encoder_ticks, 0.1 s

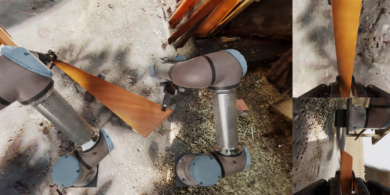R joints -73 -142 -93 -121 126 -87, 331 -152 100, -94 32 -6, -6 1 100, 25. L joints -46 -124 -105 -33 61 -15, 634 524 117, 43 -26 -87, -73 47 -50, 24. Camera 17 -4 1076, 37 -4 -93, 0 -100 5
1222,428,994,671,3479,1057,25,1524,637,853,1670,2745,1878,24

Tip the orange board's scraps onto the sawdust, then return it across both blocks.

1225,435,975,731,3479,1085,0,1522,615,859,1678,2750,1882,0
